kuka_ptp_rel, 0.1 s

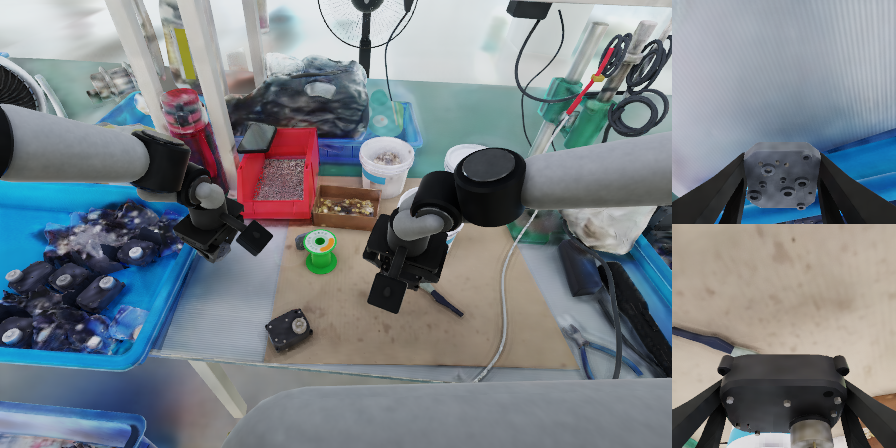R joints -72 47 -88 -124 -33 11 -70, 388 -52 102, 15 -7 -99, 43 90 0, 68. L joints -84 52 -102 -90 -4 6 -52, 461 273 77, 6 13 -99, -89 45 1, 42. Torso joints 552. Base. Camera 63 59 546, 70 -1 -72, -2 -100 -1

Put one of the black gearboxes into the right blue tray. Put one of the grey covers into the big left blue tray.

R: PTP_REL {A1 -0.19, A2 2.74, A3 -0.55, A4 -0.67, A5 0.45, A6 -0.05, A7 0.76}
R: GRIP(26.1)
L: PTP_REL {A1 -0.68, A2 0.55, A3 0.00, A4 -0.22, A5 0.47, A6 -0.15, A7 -0.48}
L: GRIP(0.0)
